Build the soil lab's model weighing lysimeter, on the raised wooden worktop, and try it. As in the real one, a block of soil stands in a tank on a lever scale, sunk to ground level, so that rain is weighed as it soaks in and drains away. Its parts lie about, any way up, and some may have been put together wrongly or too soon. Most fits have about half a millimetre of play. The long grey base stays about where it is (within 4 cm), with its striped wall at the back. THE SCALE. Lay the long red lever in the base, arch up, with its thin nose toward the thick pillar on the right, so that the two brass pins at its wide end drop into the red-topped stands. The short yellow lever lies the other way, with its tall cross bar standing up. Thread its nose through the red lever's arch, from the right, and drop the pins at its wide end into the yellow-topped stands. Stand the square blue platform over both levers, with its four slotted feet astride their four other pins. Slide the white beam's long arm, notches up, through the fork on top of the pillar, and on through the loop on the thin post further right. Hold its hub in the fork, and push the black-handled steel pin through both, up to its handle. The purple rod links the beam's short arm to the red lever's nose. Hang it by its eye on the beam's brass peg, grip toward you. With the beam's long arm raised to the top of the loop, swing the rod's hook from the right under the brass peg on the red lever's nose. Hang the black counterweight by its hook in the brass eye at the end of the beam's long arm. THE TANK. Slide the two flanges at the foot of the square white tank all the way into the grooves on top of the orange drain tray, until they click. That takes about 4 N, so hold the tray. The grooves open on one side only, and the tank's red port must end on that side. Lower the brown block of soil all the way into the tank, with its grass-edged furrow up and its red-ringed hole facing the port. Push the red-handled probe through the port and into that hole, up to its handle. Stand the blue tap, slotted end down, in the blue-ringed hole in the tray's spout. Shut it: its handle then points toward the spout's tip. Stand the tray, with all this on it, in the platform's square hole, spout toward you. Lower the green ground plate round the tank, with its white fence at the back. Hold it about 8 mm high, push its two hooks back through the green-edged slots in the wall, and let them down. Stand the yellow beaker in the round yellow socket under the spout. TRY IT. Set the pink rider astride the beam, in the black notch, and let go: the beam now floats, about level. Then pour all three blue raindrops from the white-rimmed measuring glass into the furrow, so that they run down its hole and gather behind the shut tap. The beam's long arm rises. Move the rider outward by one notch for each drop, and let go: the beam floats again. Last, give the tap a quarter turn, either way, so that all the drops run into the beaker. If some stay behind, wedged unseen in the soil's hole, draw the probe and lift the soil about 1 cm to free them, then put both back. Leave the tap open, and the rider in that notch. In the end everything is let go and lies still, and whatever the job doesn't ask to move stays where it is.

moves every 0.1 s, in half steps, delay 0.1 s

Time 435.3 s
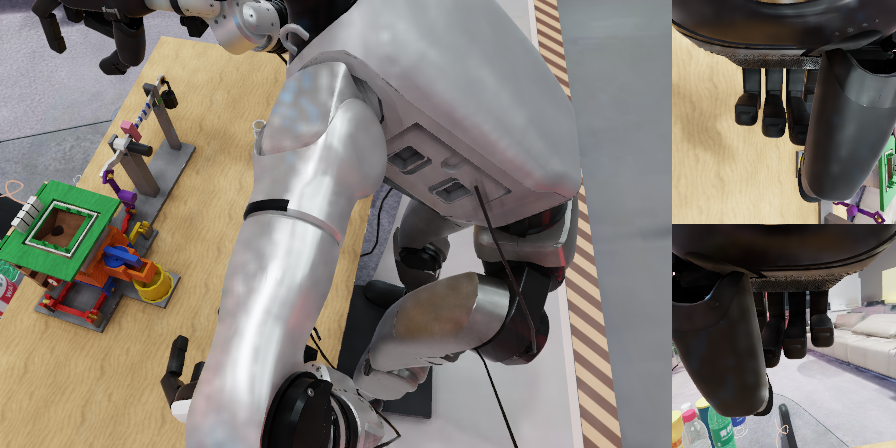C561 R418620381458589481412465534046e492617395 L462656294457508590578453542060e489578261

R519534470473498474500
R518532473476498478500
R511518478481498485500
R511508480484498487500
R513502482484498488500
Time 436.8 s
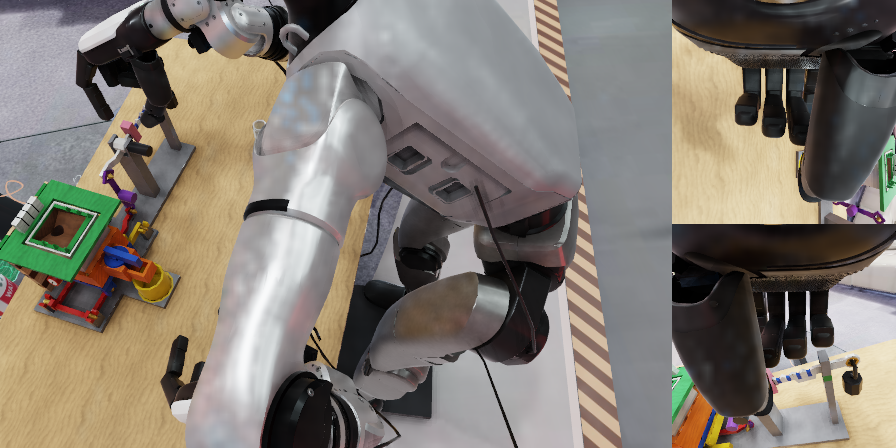C561 R428637372488590459406503533046e492619392 L462656294457508590578453542060e489578261

R486478500499502508500
R486476502500502510500
R484474503500502510500
R484472503500502510500
R488478502499502508500
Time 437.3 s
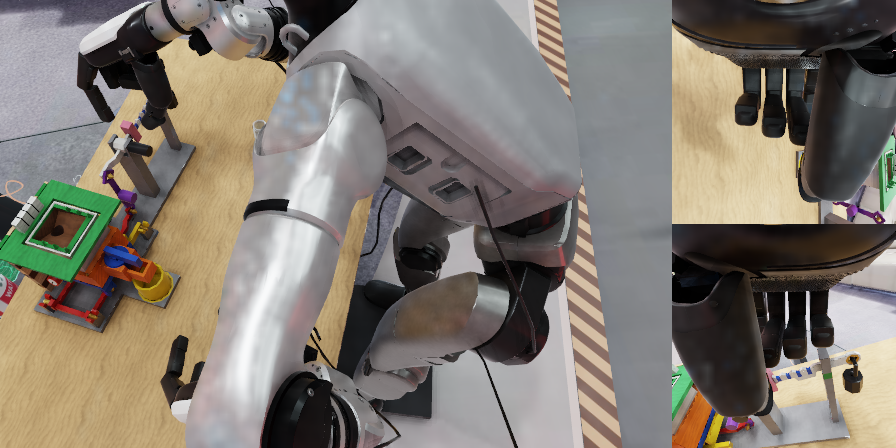C561 R427636371487590458406502534046e493619392 L462656294457508590578453542060e489578261

R492486503499500506500
R496492501
R498496500
R502502498
hold
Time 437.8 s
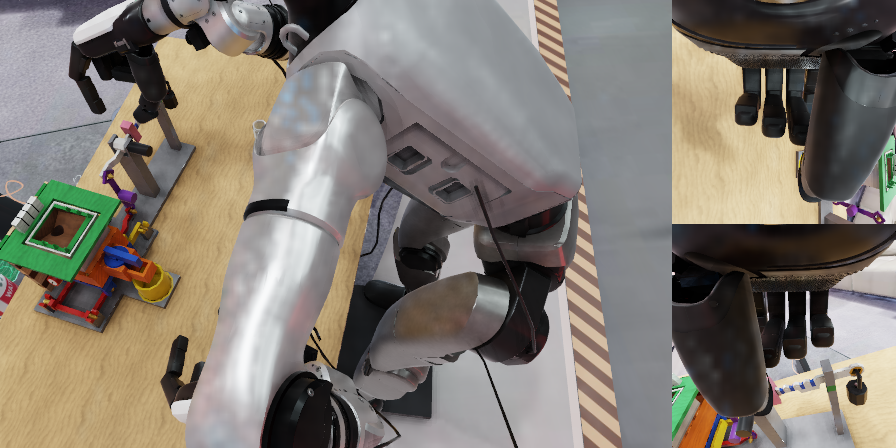C561 R426634372484589458406500534046e492619392 L462656294457508590578453542060e489578261

hold
hold
hold
R502508500500502500494
R502516498500502498494
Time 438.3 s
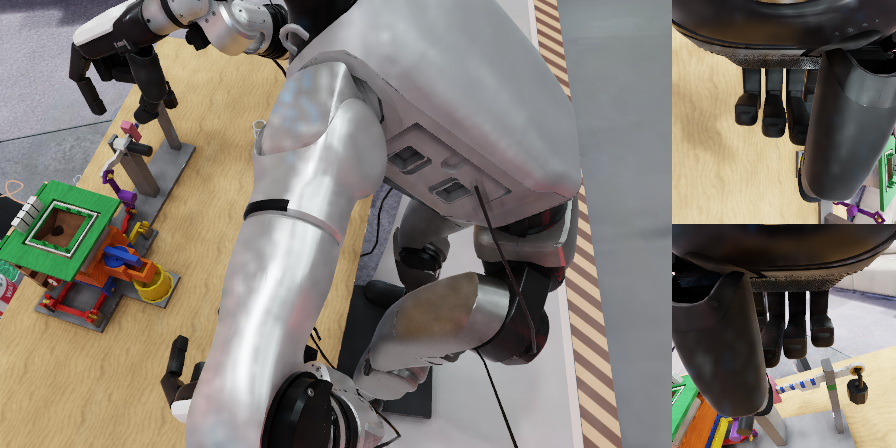C561 R426635372485589458406500534043e492619392 L462656294457508590578453542060e489578261

R499522496
R499524496
R501520496
R501518496
R501518494
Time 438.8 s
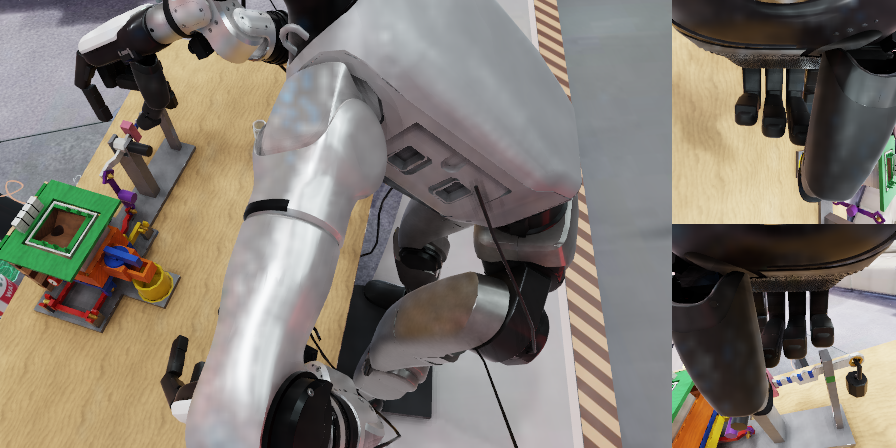C561 R426638372484589458406500535040e494620391 L462656294457508590578453542060e489578261

R501520494
R501518494
R501518496
R501512496
R501508496
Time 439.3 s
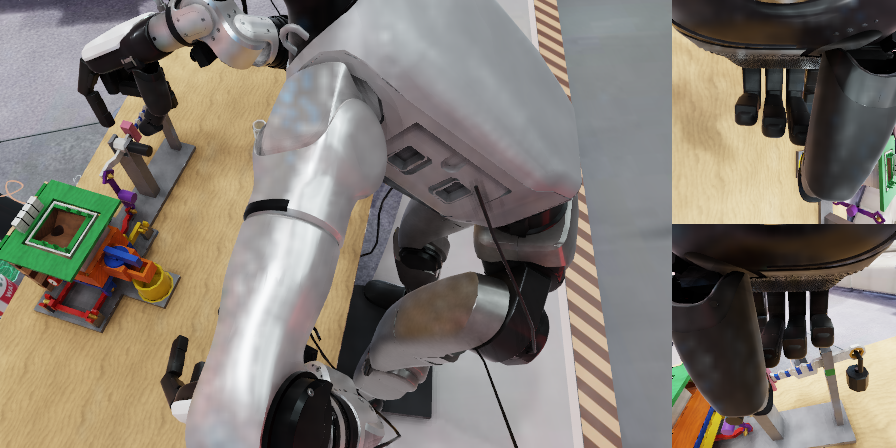C561 R426641371484589458406500535040e496620391 L462656294457508590578453542060e489578261

R501504496
R501504496
R501504496
R502504498
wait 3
R500502500502498500463
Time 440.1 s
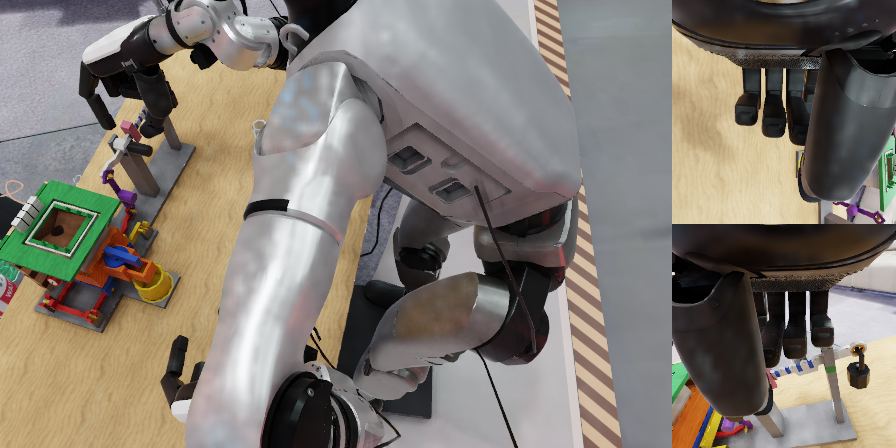C561 R426642371485589458406500534040e496621391 L462656294457508590578453542060e489578261

R500500500502498500463
R500500500500500500494
R500500500500500500492
R500500500500500500492
R500500500500500500492
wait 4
R500496500
R500490500
